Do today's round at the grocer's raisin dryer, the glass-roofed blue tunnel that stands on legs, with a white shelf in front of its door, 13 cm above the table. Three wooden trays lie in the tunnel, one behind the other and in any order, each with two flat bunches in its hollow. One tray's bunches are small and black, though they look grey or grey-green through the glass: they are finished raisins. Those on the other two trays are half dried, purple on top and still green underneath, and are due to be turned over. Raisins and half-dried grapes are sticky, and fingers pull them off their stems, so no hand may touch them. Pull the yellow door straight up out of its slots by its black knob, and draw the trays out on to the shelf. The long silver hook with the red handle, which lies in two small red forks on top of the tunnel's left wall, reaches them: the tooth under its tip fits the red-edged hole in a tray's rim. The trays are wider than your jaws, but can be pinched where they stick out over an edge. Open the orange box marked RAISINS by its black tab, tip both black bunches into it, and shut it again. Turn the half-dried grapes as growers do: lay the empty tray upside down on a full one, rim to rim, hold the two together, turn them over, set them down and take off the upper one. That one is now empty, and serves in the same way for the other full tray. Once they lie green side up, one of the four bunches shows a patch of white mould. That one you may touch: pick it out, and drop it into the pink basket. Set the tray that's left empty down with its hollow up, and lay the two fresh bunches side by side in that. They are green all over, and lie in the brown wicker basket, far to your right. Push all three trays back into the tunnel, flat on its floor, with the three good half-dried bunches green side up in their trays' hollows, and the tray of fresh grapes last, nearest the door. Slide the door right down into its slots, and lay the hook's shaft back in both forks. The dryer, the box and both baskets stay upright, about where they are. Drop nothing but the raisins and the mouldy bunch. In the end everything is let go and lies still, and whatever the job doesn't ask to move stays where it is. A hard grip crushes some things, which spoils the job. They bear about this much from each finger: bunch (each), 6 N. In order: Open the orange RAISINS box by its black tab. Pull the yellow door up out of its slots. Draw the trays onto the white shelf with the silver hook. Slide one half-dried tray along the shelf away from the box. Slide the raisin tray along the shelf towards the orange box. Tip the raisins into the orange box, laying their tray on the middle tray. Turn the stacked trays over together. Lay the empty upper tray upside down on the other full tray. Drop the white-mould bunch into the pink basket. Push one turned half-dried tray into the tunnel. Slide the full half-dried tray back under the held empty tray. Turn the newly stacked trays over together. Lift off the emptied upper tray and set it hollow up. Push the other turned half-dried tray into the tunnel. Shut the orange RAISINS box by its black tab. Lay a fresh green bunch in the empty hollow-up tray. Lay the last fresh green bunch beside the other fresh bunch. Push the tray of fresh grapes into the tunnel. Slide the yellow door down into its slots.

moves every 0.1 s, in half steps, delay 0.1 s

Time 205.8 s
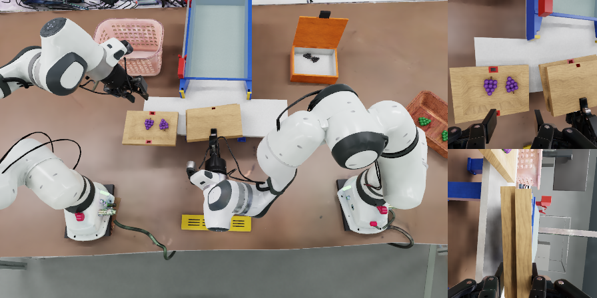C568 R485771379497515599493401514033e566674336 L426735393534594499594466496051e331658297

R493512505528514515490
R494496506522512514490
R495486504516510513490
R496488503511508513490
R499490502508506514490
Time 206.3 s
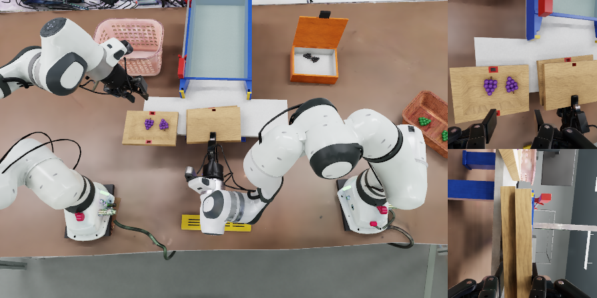C568 R484777379501504600494400504033e557685334 L426735393534594499594466496051e331658297

R501496503507506513490
R503500504508506511490
R503506504508506511490
R503506504506504510490
R504510505506504510490
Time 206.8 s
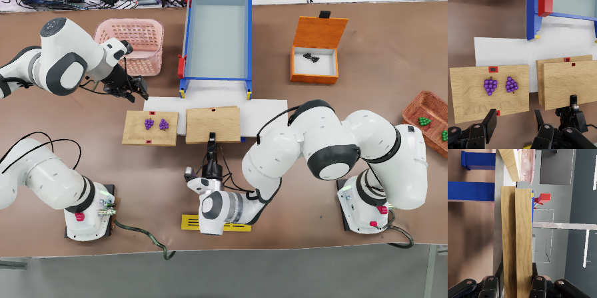C568 R484778379501502600495400502033e557686334 L426735393534594499594466496051e331658297

R504514505504504509490
R504514505504506509490
R503512504502506508490
R503510504502506508490
R504510505501506507490
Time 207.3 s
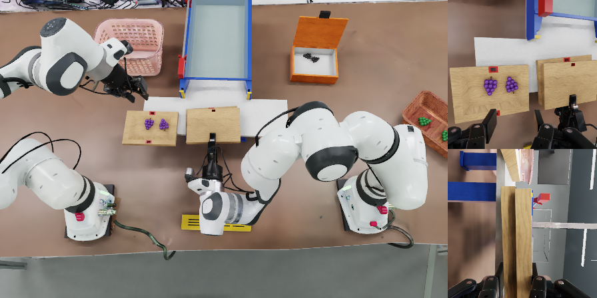C568 R484778379501501600496400501033e556688334 L426735393534594499594466496051e331658297

R504510505501504507490
R504508505501504507490
R504508505501504507490
R504506505502504505490
R504504505
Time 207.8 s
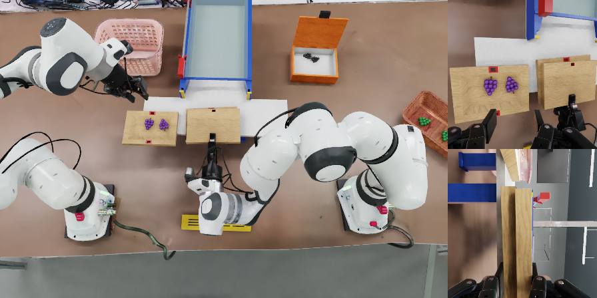C568 R484779379502501600499400501033e555689334 L426735393534594499594466496051e331658297

R504500502
R504498502
hold
hold
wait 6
R503498499498500499514
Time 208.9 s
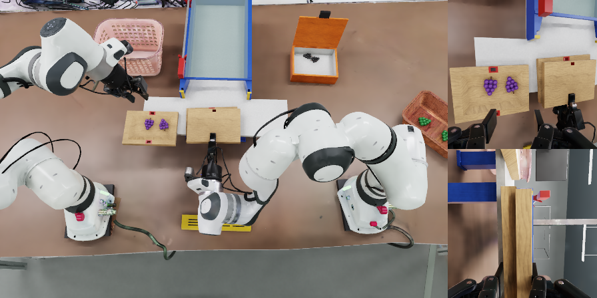C568 R484780380503500600500400500033e555690334 L426735393534594499594466496051e331658297

R503498499498500499514
R503498499498500499514
R502500496498500499507
R500500496
R501500494
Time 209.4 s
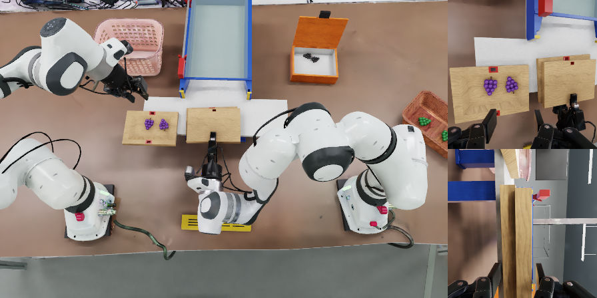C568 R484780381503500600500400500047e555690334 L426735393534594499594466496051e331658297

R501500494
R500498496
hold
hold
hold
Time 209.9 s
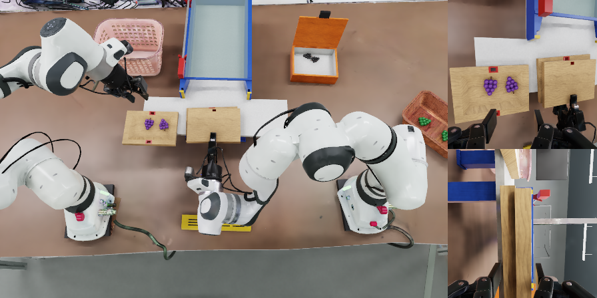C568 R484779380503500600500400500046e555690334 L426735393534594499594466496051e331658297

R501500494
R500502488
R499502477
R497500469
R496496466
R496490470
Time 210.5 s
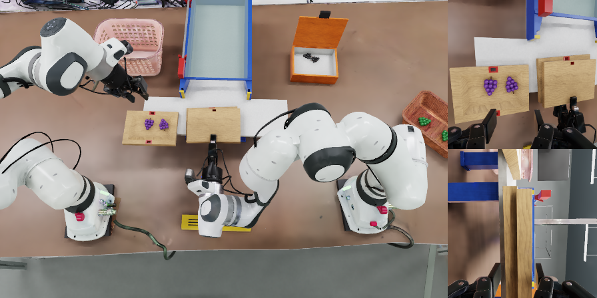C568 R484780377503502600500400502046e555689334 L426735393534594499594466496051e331658297

R497484480
R497480489
R497482496
R496486498
R498492499
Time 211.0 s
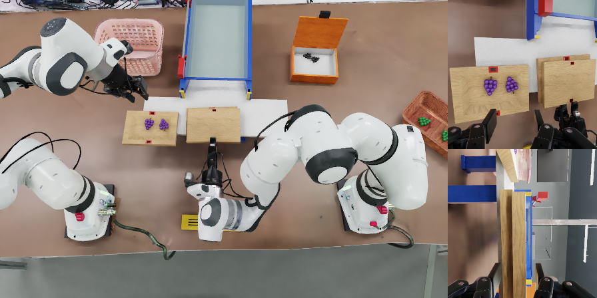C568 R484778374502502600500400502046e555689332 L426735393534594499594466496051e331658297

R498496499
R499498497503502499460
R499498497503502499460
R499498497503502499460
R496500498502500501467
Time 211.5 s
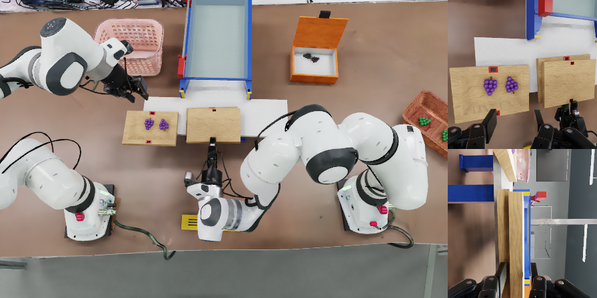C568 R484777374503501600499400501029e555688332 L426735393534594499594466496051e331658297

R496500498502500501476
R496500500502500501484
R496500500502500501484
R497500501502500501484
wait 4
R499500502497500501490
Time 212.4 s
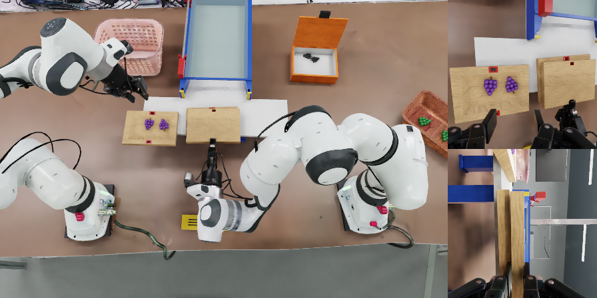C568 R484777374503500600499400501017e555689332 L426735393534594499594466496051e331658297

R499500502495500502490
R498500495
R500500488
R500500479
R500502470
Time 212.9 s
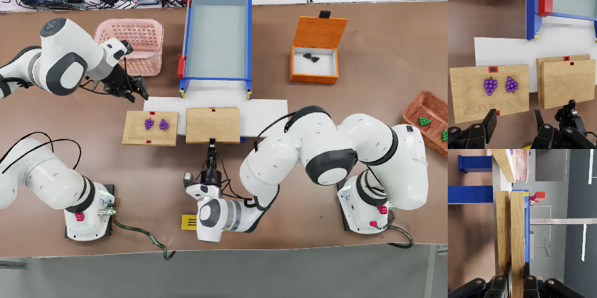C568 R484777374503501600500400501017e555689331 L426735393534594499594466496051e331658297

R502502467
R502502467
R504502477
R503504486
R504504493
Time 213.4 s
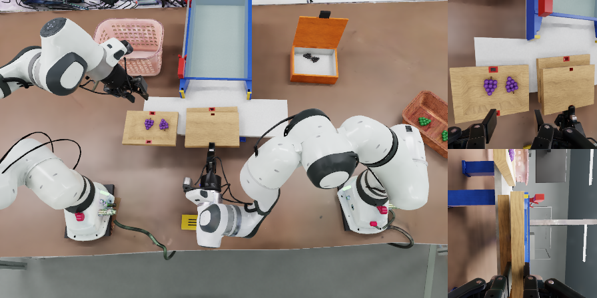C568 R483777369502501600500400501017e555689329 L426735393534594499594466496051e331658297

R505504496
R505492496
R505478496
R506452497
R505426498
R519412499
